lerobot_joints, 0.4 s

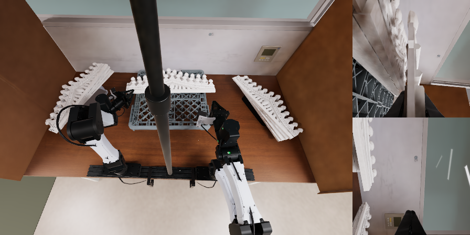R joints 9 24 21 3 1 -89, 269 -209 299, 99 14 0, 0 1 100, 0. L joints 18 99 31 63 50 -89, 412 237 183, 84 -55 -6, 9 3 100, 12. Camera -145 -47 863, 50 2 -86, 5 -100 0
{"right_j1.pos": 8.5, "right_j2.pos": 24.1, "right_j3.pos": 21.1, "right_j4.pos": 2.6, "right_j5.pos": 0.7, "right_j6.pos": -89.1, "right_grip.pos": 0, "left_j1.pos": 17.8, "left_j2.pos": 99.3, "left_j3.pos": 30.7, "left_j4.pos": 62.6, "left_j5.pos": 49.9, "left_j6.pos": -89.5, "left_grip.pos": 13}

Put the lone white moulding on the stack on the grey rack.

{"right_j1.pos": 8.5, "right_j2.pos": 24.1, "right_j3.pos": 21.1, "right_j4.pos": 2.6, "right_j5.pos": 0.7, "right_j6.pos": -89.1, "right_grip.pos": 0, "left_j1.pos": 17.2, "left_j2.pos": 103.0, "left_j3.pos": 35.4, "left_j4.pos": 66.1, "left_j5.pos": 46.1, "left_j6.pos": -89.6, "left_grip.pos": 0}
